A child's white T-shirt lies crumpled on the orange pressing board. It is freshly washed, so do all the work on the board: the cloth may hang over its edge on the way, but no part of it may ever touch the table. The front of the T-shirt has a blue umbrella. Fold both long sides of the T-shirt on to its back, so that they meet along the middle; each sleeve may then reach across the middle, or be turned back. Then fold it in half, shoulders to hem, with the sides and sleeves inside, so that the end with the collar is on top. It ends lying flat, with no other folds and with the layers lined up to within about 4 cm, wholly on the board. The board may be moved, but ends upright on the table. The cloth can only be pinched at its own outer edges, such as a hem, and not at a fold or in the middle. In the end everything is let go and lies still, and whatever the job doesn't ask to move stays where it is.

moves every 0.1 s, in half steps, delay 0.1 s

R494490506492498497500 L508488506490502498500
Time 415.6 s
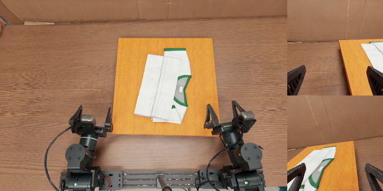C571 R558673300480501598595526519097 L448678300508511599600501492098

R488482511482496495500 L517476512482506495500
R480460516473494492500 L528448518472508494500
R475432521472492491500 L538418522470510492500
R475422523471490489500 L542406526469510491500
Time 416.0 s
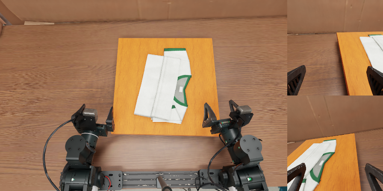C571 R555674302477517596595526518097 L451679301511528595599498489098

R478422526471492487500 L540406531469508491500
R472422526471488487500 L540406531468506492500
R470420529473488487500 L543406531468508492500
R470420529473486487500 L543404534469506494500
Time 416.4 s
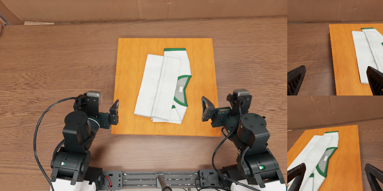C571 R551665305475545586596524516097 L458667305518555581598492484098

R470422529473486487500 L544404535469506494500
R470422532473486487500 L547406535469508496500
R467422532473484489500 L549408534469508496500
R465424533473482489500 L550408535469508499500
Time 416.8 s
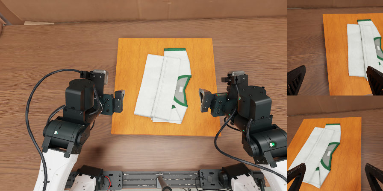C571 R548657309475567570597520516097 L464658309519576562598489483098

R464424532473482489500 L551406537469508499500
R462426533473482489500 L549418534475506499500
R462424533475482491500 L543430531482506498500
R470440529483484494500 L532452519493504496500
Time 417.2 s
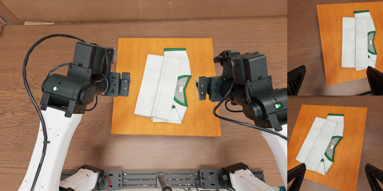C571 R544650312477582552597517518097 L469648313518588545598489482098

R475456526494486497500 L522466515502502493500
R481466515496488498500 L516478502504502493500
R481468512496490498500 L514480500504502493500
R484474512500492500500 L513484502503502494500
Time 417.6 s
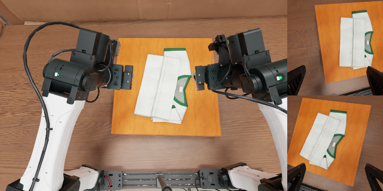C571 R541644315477588543597515520097 L471645315518589542598489482098

R486482511501494501500 L513484502503502494500
R490486504504494502500 L511488500
R490486504504494502500 L507494499
R491488505504494502500
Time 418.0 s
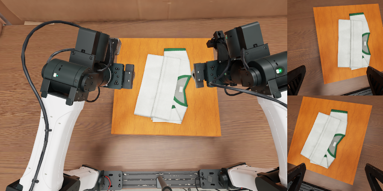C571 R541643316478588541597515521097 L473643315520588543597487481098

R491488505504496502500
R493490504
R494494503
R497498503
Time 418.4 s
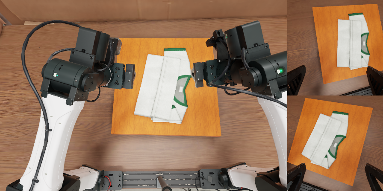C571 R540642316476587542596515523097 L473643315521588543597486481098

hold
hold
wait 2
R491518514494500506460 L513522496494500503460
R481536529487502510460 L526544489486500505460
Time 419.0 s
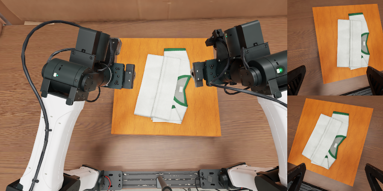C571 R539642316476588542596515523077 L474643315521588543597486481077

R472554543480504514460 L536568485477500508460
R468566547477506516467 L536588485471498513478
R468562544478510518479 L531590487470498515490
R469560543477512519494 L529588484473496518500
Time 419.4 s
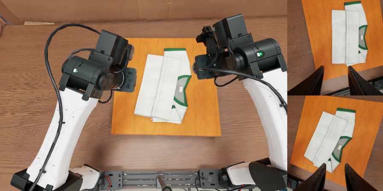C571 R534650323471590534595522523029 L481651312521592533597486479038

R472566543473514518500 L527588482474496519500
R472564546473514518500 L526586481475496521500
R473558550474514519500 L527588482477496522500
R473552550477516519500 L527588482478496524500
